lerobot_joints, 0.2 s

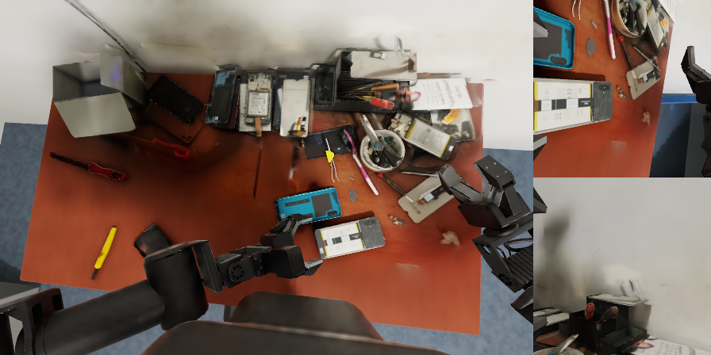R joints 51 -37 -9 -104 -108 25 40, 263 -287 181, 84 55 0, 0 1 -100, 92. L joints 25 44 -56 -124 -6 18 -5, 88 -39 84, 25 -79 -56, -95 -30 -1, 87. Camera 159 26 666, 11 9 -99, 8 -99 -9
{"right_j1.pos": 50.5, "right_j2.pos": -37.0, "right_j3.pos": -9.0, "right_j4.pos": -104.3, "right_j5.pos": -108.3, "right_j6.pos": 25.3, "right_j7.pos": 40.3, "right_grip.pos": 86, "left_j1.pos": 24.9, "left_j2.pos": 43.8, "left_j3.pos": -56.2, "left_j4.pos": -123.6, "left_j5.pos": -5.7, "left_j6.pos": 18.2, "left_j7.pos": -5.2, "left_grip.pos": 82}

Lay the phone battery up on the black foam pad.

{"done": true}
